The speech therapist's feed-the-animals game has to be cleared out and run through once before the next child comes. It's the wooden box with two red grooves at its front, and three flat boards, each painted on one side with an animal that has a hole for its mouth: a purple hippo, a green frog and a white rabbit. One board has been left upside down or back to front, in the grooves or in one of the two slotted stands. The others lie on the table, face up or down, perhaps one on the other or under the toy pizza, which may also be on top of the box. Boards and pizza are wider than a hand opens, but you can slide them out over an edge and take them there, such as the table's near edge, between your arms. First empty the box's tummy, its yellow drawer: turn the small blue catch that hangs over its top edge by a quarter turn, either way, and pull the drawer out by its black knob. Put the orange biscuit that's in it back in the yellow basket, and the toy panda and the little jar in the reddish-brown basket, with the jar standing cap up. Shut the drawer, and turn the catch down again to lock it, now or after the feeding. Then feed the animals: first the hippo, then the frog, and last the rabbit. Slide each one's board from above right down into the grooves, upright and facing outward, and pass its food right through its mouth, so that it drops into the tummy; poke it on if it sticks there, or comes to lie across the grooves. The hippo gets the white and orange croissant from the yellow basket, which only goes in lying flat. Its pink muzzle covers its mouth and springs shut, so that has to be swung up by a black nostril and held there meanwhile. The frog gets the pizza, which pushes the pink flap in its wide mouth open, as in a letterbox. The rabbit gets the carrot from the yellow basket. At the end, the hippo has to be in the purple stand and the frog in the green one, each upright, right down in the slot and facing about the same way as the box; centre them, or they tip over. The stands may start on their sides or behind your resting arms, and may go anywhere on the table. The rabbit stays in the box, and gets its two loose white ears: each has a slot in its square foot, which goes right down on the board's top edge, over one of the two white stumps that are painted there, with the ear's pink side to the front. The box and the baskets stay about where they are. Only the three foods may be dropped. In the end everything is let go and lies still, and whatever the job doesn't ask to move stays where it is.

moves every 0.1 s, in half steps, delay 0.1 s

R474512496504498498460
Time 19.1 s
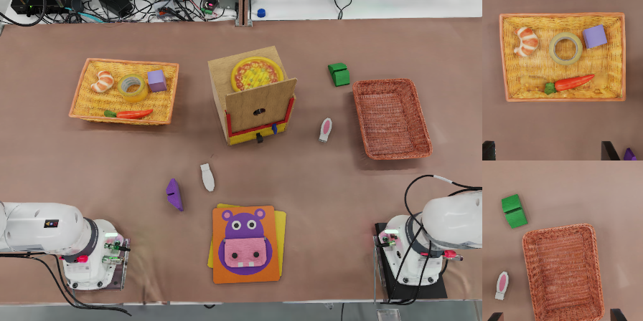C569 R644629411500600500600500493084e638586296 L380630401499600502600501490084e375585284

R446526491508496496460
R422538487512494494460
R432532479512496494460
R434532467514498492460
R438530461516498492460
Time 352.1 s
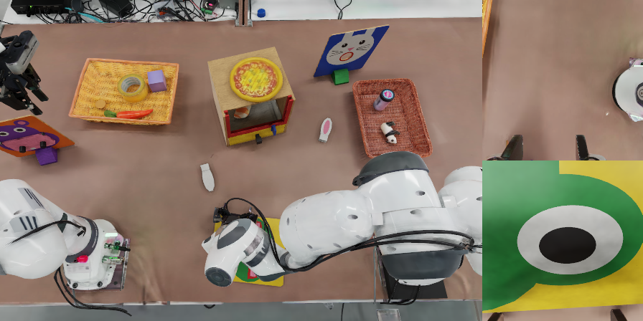C569 R496758303512574566401501517084e569621271 L367667351514596476507475403045e328601254

R486498484500492500500 L570524497484508518500
R484498484500490500500 L572528493486508518500
R484498482500490502500 L582532487486510522500
R484500486500492502500 L564528491488508518500
R484500484500492502500 L566534489490508522500e555462549
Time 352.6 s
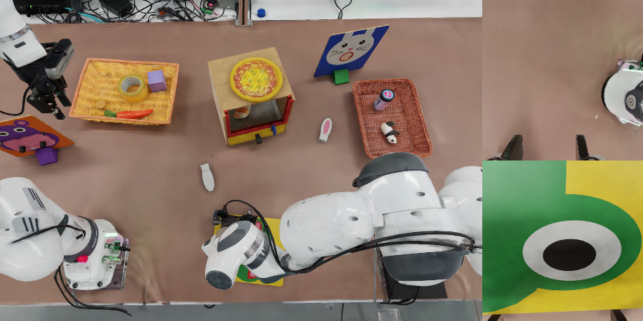C569 R495758301511574566401501514084e569621270 L381670348504595469503469405045e331596262

R484500484500490502500 L570540489492508522500e557464551
R482500484500490502500 L580544483494510524500
R484500486500490502500 L566538489494508520500
R484500484500490502500 L570542489496508520500
R482500482500490502500 L572548489498508522500
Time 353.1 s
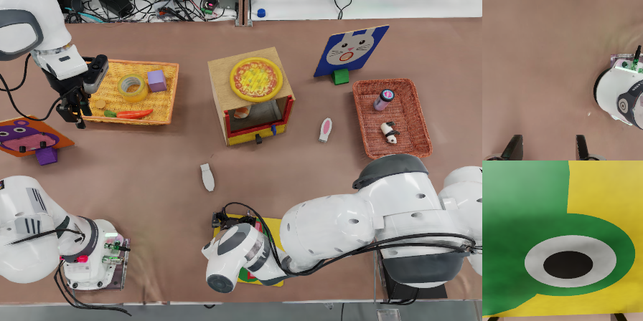C569 R494758300509574567401501512084e569621270 L393674344490594466501466406045e337592269

R482500480500490502500 L580554485498510524500
R484500482500490502500 L566546489498508520500e567472545
R482502480498490502500 L568550487500508522500e573474549
R482502478498490502500 L572552485500508522500
R482502474498490502500 L578556481502510524500
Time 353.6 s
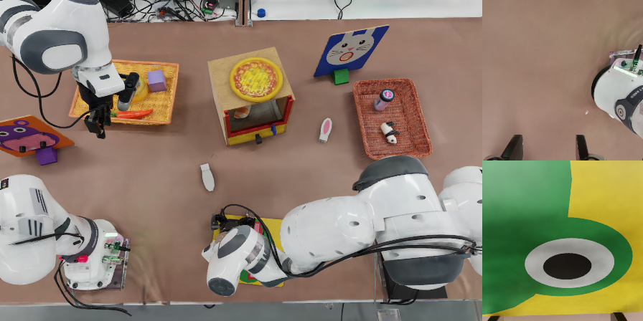C569 R493757299506574567400501509084e569621269 L405680339476592468499466406045e346589275

R484502476498490502500 L562548487502508520500
R482504472498488500500 L564552485502508524500
R482504470498488500500 L568556481502508524500e605480543
R480504468498486500500 L578560477502510526500e619482543
R482504470498488500500 L566550485502508522500
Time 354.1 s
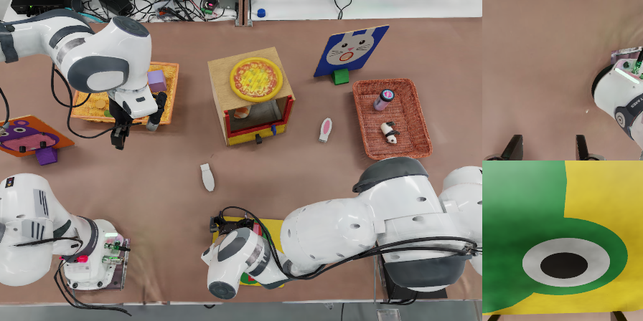C569 R491757297504574568400501505084e569621268 L414687334463589472497468405045e355586280

R484506468498488500500 L568550485502508524500
R484506466498486500500 L570550487504508524500
R482508464498486500500 L580554485504510526500
R484508466498486500500 L568546491504508522500
R482510460496484500500 L552536503502504518500
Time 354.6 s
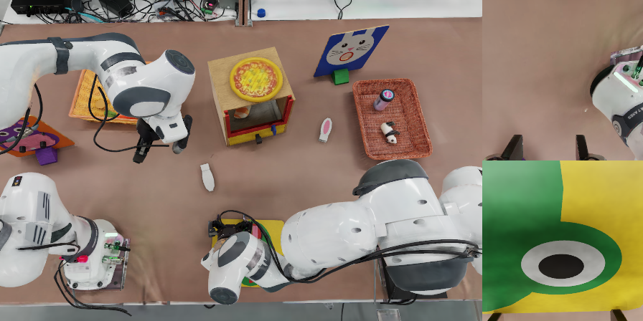C569 R489756294501573568400501500084e569621267 L426694326449583478493470405045e370584284

R481510454496482500500 L534526512502500510500
R479510446496478500500 L522516518
R477510442498476500500 L516512516
R477510436498474500500 L514510512
R479510434498472500500 L512510512
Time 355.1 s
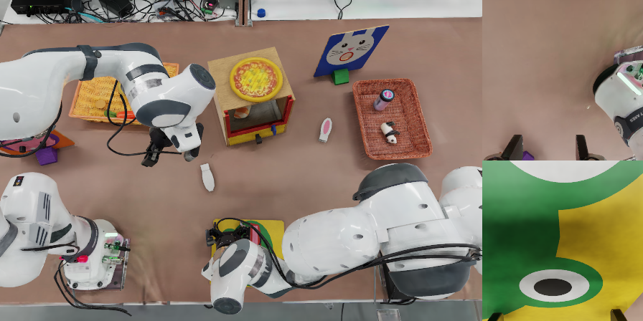C569 R486756287494574567401501490084e569621265 L429696326445581480493471405045e379584284

R481510432498472500500 L510512512
R483510430498470500500 L508512510
R487510428498470500500 L506510508
R491510424496468498500 L504506504
R495510422496468498500
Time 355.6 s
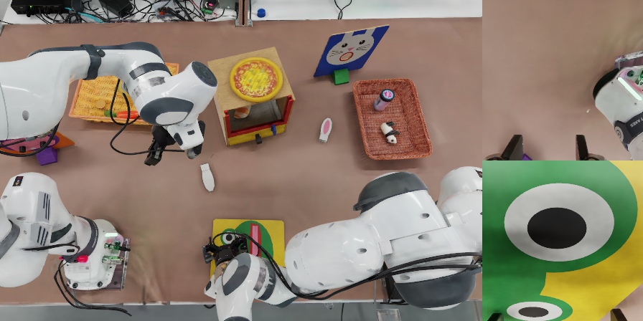C569 R482757276482573566404501474084e570622261 L430698327445581478496471404045e382585285

R499510422496468500500
R503508420496468500500 L498496498
R509508418496468500500 L498496498
R513508414494470498500e512488486 L498496498
R517508412492470498500e512486488 L496496498
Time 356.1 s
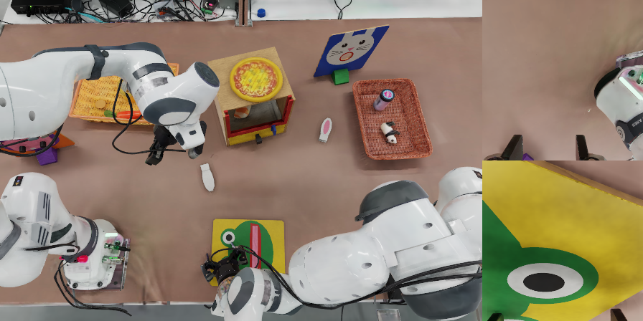C569 R479757265472572563409501458084e571622258 L431698328445580478495471405045e383585285

R519508434492478498500 L496496498
R521508456492486498500 L496496496
R520490478492492498500 L498496496
R518472486492494500500 L498496496
R522444480484496494500 L498496496
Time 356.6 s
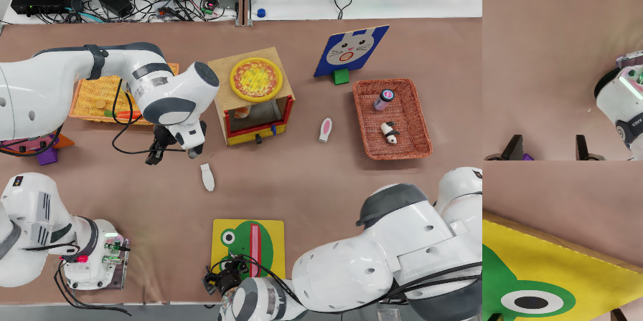C569 R479757257466573559414501449084e572620258 L430698328445580478494471405045e383585285

R526420480480496490500 L498496496
R530406482476498486500 L498498496
R538408482478500486500 L496498496
R544422481480500488500 L496500496
R548442477482500490500 L496500496
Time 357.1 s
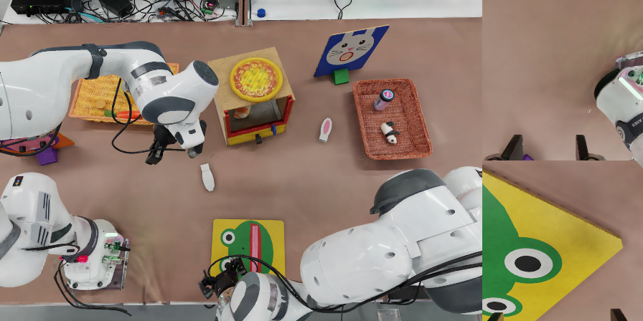C569 R478744254469580551415500447084e576613262 L431697328445581478494471405045e382585285

R546458477484500490500 L494502496
R542468479486502490500 L494502496
R538472482488502492500 L494502496
R534472484488502494500 L496500498
R532472486490500494500
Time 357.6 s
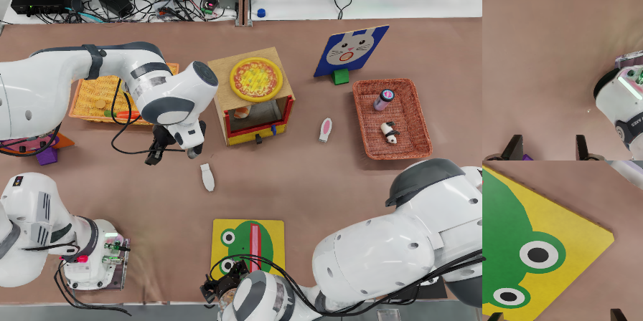C569 R481740251471584547415500447084e580608264 L430698327445581478494470405045e382585285

R532470486490500494500
R532472486490500494500
R530476490490502494500
R530480492492502496500
R528484494492502496500
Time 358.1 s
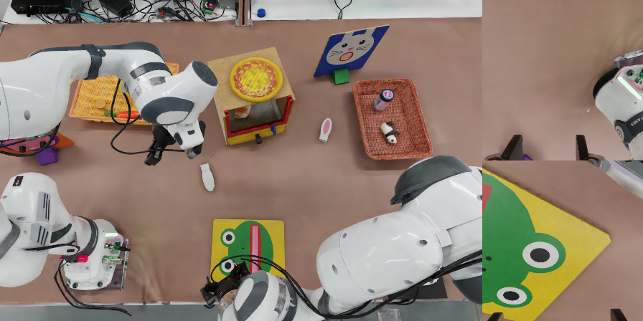C569 R482737249473585545415500447084e581607264 L430697327445581478494470405045e382585285

R528486496494500496500
R526488494494500496500
R526486494494500496500
R522486496494500498500
R516488498
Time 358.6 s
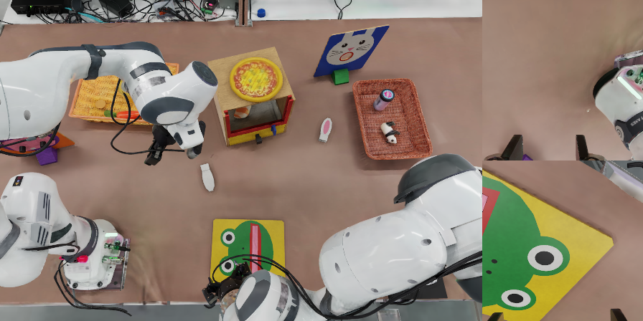C569 R484737249474586544415501447084e582606265 L430697327445581478494470405045e382585285

R508492502
hold
R498504502
R494506500
R494506500
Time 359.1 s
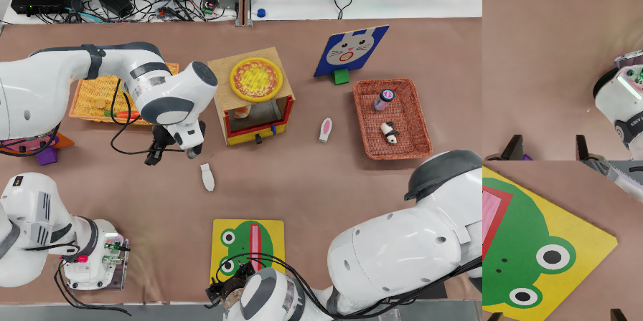C569 R486735249474587542415500447084e585604265 L430697327445581478494470405045e382585285

R494506500
R494506498
R494506498
R494506496
R494506496
R494506496
R500510526498512498500
R503514556496522498500
R503514574496528500500
R505514588494534500500
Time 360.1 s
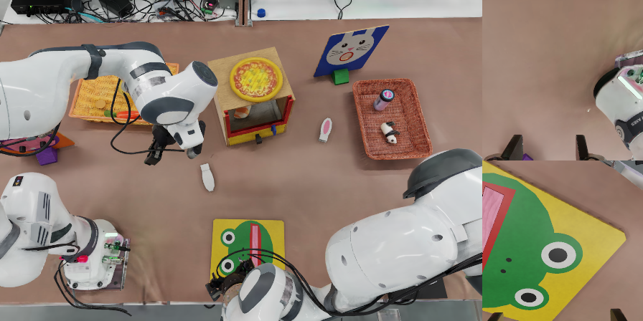C569 R487736253477588543412501452084e585604266 L430697328445581478494470405045e382585285

R511516592492536500500
R513516584492536500500
R515516586492536502500
R517518584492538502500
R519516580492536502500
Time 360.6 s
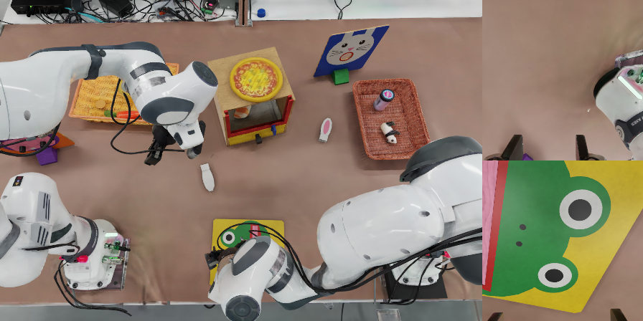C569 R488739272488590543404500473084e583604272 L430697328445581478494470405045e382585285

R519518582492538500500
R521518584492538500500
R519516580494536502500
R515526580494536502500
R513534578494536502500
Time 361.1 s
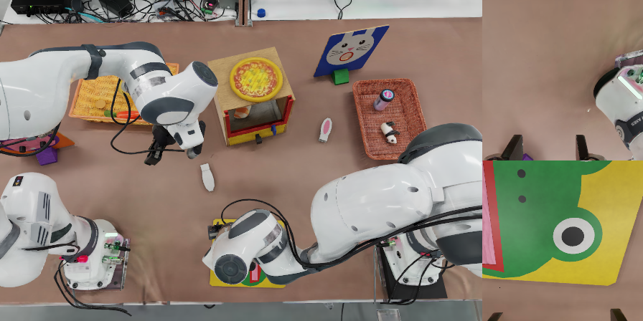C569 R491741287497591541400501492084e582605277 L430697328445581478494470405045e382585285

R511538570494534500500
R505552552496528502500
R500558534496520502500
R496554516498514502500e470534522
R494552504500510502500
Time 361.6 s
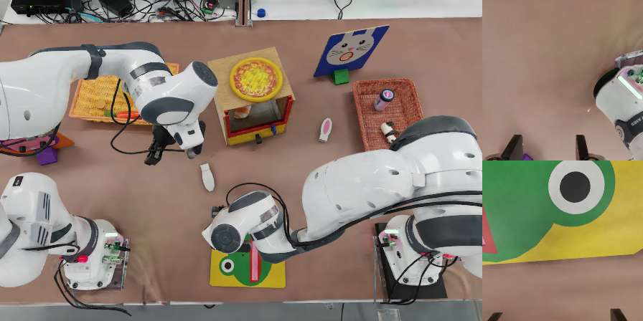C569 R494749299504593537400501508084e580608281 L430697328445581478494471405045e382585285

R490542500500508502500
R488536498
R488528500
R488522502
R490518504
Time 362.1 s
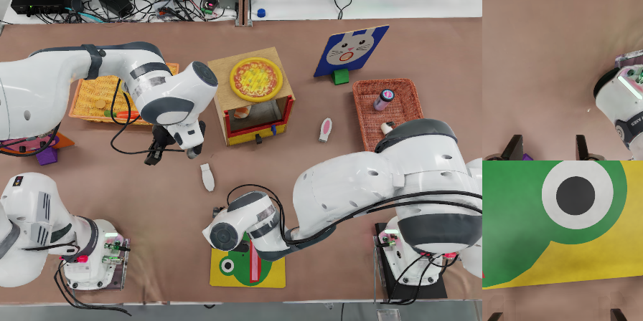C569 R494757299506593536401502511084e575613282 L430697328445581478494471405045e382585285

R490516504
R490514506
R490516506504500504500
R490516508504500504500
R490512508506500504500
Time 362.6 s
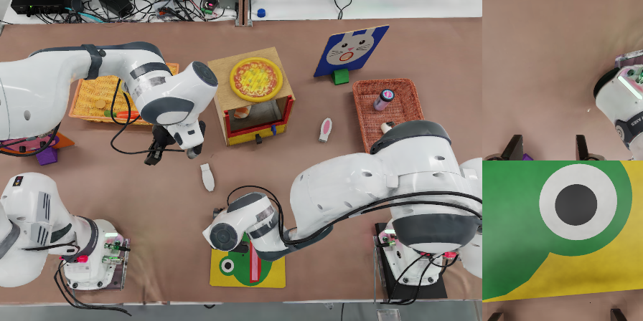C569 R494759299506593535401502511084e574614282 L430697328445581478494471405045e382585285

R490512510506500504500
R490512510506500504500
R492512508506500504500
R492512508
R492510508
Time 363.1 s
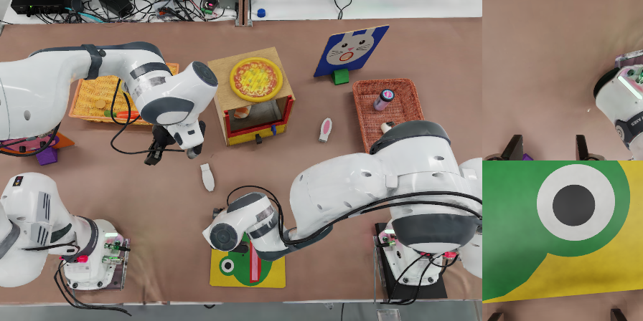C569 R494759299506593536401502511084e574614282 L430697328445581478494471405045e382585285

R494510506
R496510504
R498510502
R500510500
R500510500
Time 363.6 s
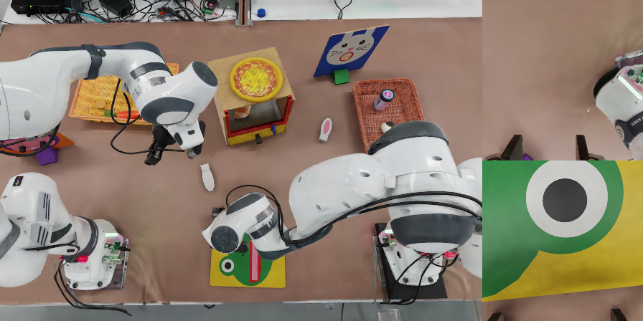C569 R493759300504592538401500511084e574615282 L430697327445581478494471405045e382585285

R500510500
R500510500
R500510500
R500510500
R500510500
R500510500
R500510500
R500502500
R500496500
R498496496
R496498494498498498500
R494498488498494498500
R492498484498492498500
R490500480498490498500
R490500478498490498500
R488500474498488498500
R488500472498486498500
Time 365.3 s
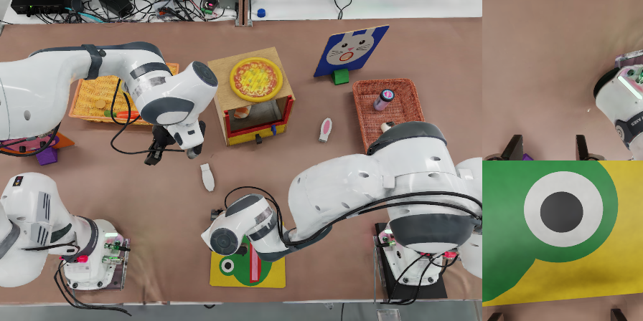C569 R491759298503593538400500508084e573615282 L430697327445581478494471405045e382585285

R486500468498486498500
R486500468498486498500
R486500466500484498500
R486500464500484498500
R486500462500484498500
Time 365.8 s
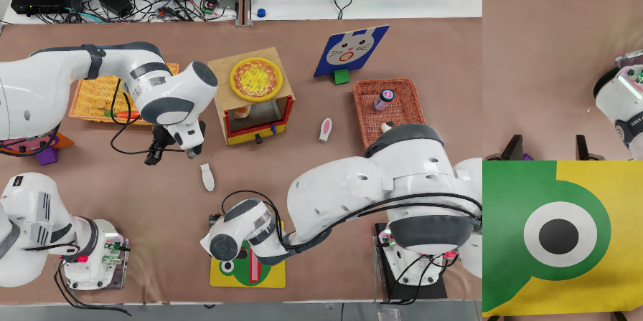C569 R489759294500592538400500501084e573616282 L430697327445581478494471405045e382585285

R486500460498484498500
R487500458498482498500
R487500458498482498500
R488500460498482498500
R490500462498484498500
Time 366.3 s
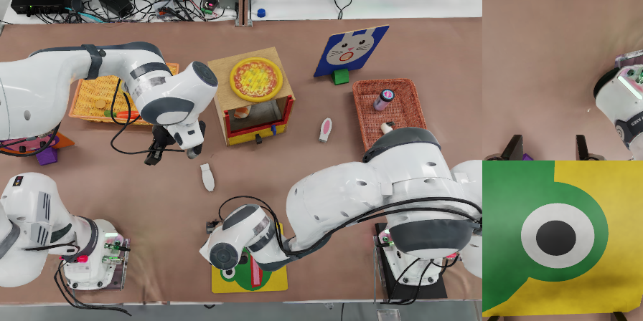C569 R487759290498593538400500495084e572616280 L430697327445581478494471405045e382585285

R492500466500486498500
R492500468500486498500
R492500466500486498500
R492500466498486498500
R494500470498488498500
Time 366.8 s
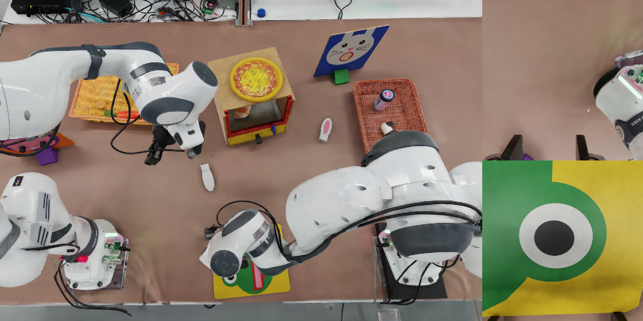C569 R485759286495592538401500488084e572617279 L430697327445581478494471405045e382585285

R498500478498492498500
R500500482498494498500
R500500484
R500500484
R500500484
R500500486
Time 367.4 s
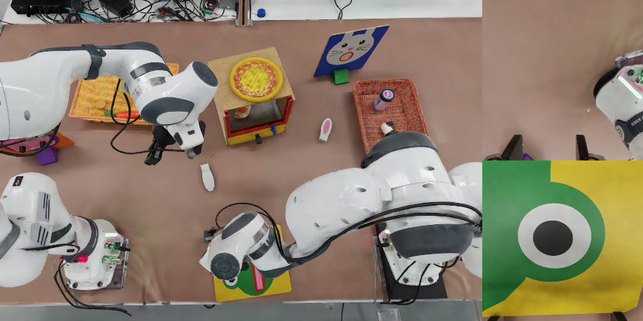C569 R485759284494593537401500486084e572617279 L430697327445581478494471405045e382585285

R502500490
R502500494
R504500498
hold
hold
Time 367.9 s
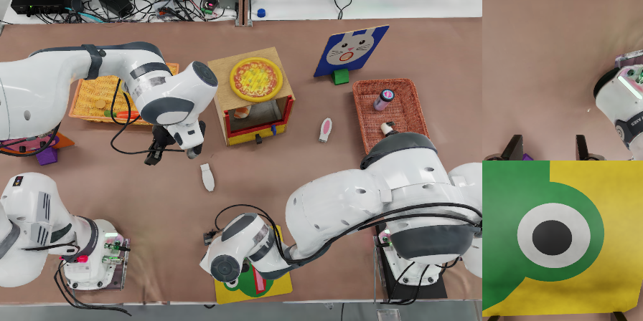C569 R484759283494593537401500484084e572617278 L430697327445581478494471405045e382585285

hold
R504500498
R504500498
R504500500
R504500500
R504500498
R502500492500498498500
R500500486500496498500
R498500476500492500500
R494500470500490500500
R492500464500486500500
R490502462500484500500
R490502460500484500500
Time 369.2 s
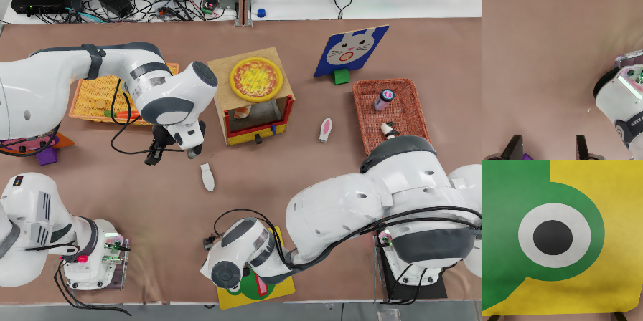C569 R484759278493593536402501478084e572617277 L430697327445581478494471405045e382585285

R488502460500482502500
R489502458500482502500
R489502458502480502500
R489502458502480504500
R488502460502478504500
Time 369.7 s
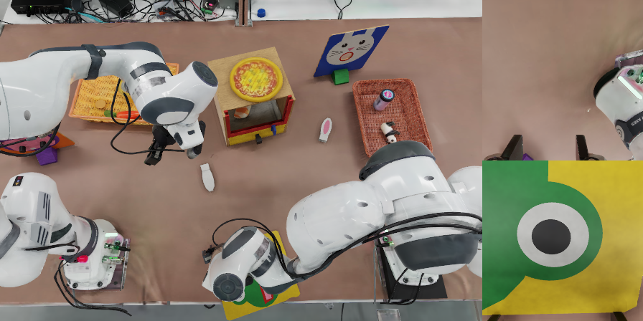C569 R483759269490593534405502468084e572617274 L430697327445581478494471405045e382585285

R488502460502478504500
R490502462502478504500
R492502464502478504500
R494502464502480504500
R496502468502480504500
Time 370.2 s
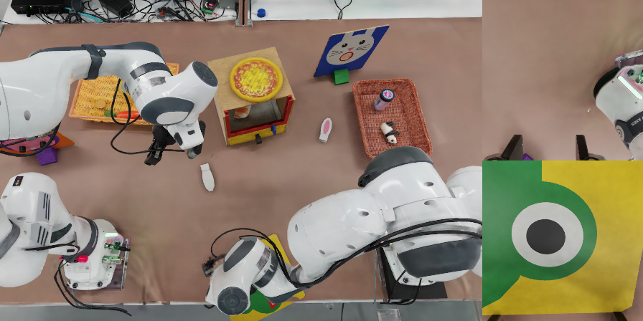C569 R482759261486593533410501457084e571617272 L430697327445581478494471405045e382585285

R496502470502482504500
R498502474502482504500
R500502478502484504500
R500502486502488504500
R502502496502492502500
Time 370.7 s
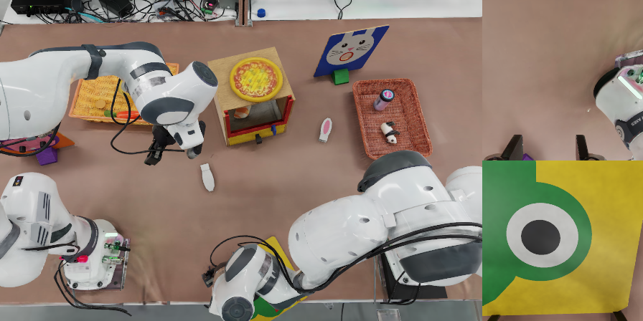C569 R482759255483593531413501450084e571618270 L430697327445581478494471405045e382585285

R502484502502494502500
R500466506502496502500
R496428512
R494392520
R492360528
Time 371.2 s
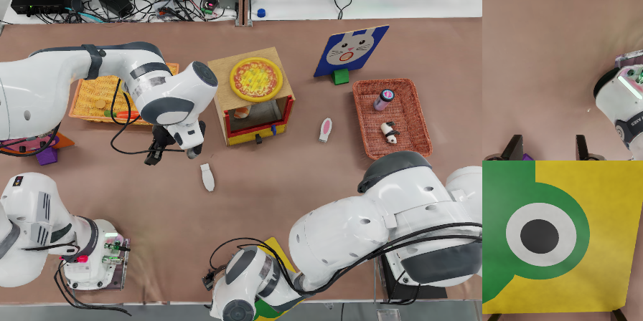C569 R481757253482594530415501447084e573616271 L430697327445581478494471405045e382585285

R496342536504502504500
R506372534506502504500
R518412530506502502500
R526450524
R526472520
